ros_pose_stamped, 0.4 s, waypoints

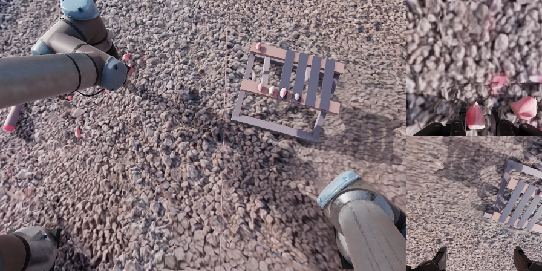R 380 -539 418, 47 2 -88, -2 100 1, 87. L 572 277 15, 0 0 -100, 40 92 0, 35. Camera 66 -5 764, 34 -2 -94, -3 -100 1
right_pose: {position: {x: 0.3801, y: -0.5388, z: 0.4184}, orientation: {x: -0.006, y: 0.970, z: 0.009, w: 0.244}}
right_gripper: {position: 0.0875}
left_pose: {position: {x: 0.5718, y: 0.2770, z: 0.0153}, orientation: {x: 0.204, y: 0.979, z: 0.000, w: 0.001}}
left_gripper: {position: 0.0349}

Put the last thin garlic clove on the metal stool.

right_gripper: {position: 0.0876}
left_pose: {position: {x: 0.5715, y: 0.2778, z: 0.0451}, orientation: {x: 0.203, y: 0.979, z: 0.000, w: 0.001}}
